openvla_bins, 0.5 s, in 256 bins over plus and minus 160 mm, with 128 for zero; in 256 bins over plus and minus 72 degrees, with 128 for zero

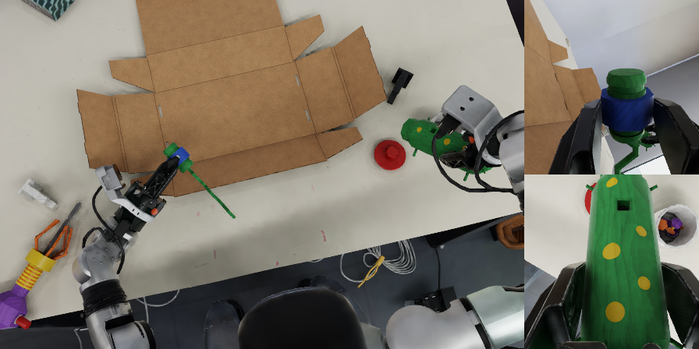R 303 -41 818, -23 3 97, 71 -67 19, 50. L -142 -22 854, 61 -79 1, 11 7 -99, 33. Camera 933, 0 -27 -96

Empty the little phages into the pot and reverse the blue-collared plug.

47 162 153 153 101 119 26 128 128 128 128 128 128 0
